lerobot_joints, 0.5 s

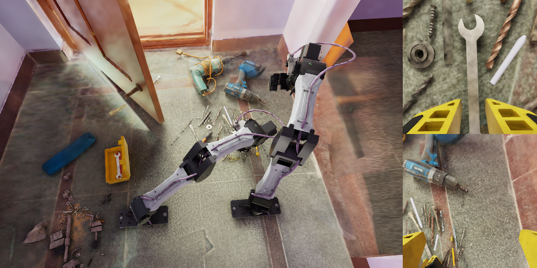R joints -23 108 117 -70 -8 -13, 420 -385 262, 48 -6 -87, -15 -99 -1, 94. L joints -63 155 144 -74 -22 -77, 294 -215 21, 37 11 -92, 26 -97 -1, 23. Camera -142 -7 964, 47 -3 -88, -8 -100 -1
{"right_j1.pos": -23.0, "right_j2.pos": 107.9, "right_j3.pos": 116.6, "right_j4.pos": -70.4, "right_j5.pos": -7.8, "right_j6.pos": -12.6, "right_grip.pos": 100, "left_j1.pos": -63.3, "left_j2.pos": 155.1, "left_j3.pos": 144.1, "left_j4.pos": -74.4, "left_j5.pos": -22.2, "left_j6.pos": -77.0, "left_grip.pos": 24}

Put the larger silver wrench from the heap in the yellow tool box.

{"right_j1.pos": -23.0, "right_j2.pos": 107.9, "right_j3.pos": 116.6, "right_j4.pos": -70.4, "right_j5.pos": -7.8, "right_j6.pos": -12.6, "right_grip.pos": 100, "left_j1.pos": -63.3, "left_j2.pos": 152.4, "left_j3.pos": 149.2, "left_j4.pos": -80.3, "left_j5.pos": -23.5, "left_j6.pos": -76.8, "left_grip.pos": 0}
